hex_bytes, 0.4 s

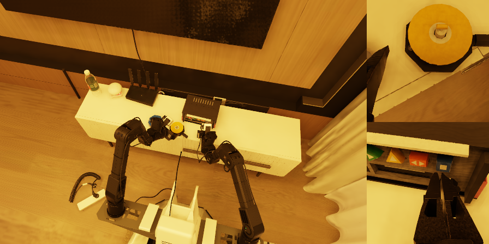R 148 1257 709, 8 26 96, 100 0 -9, 0. L -62 1255 686, 53 62 58, 74 0 -67, 100. Camera 1320, 1 86 51, 100 -1 0

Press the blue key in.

7F080180D800800800FFF800800800800800800000
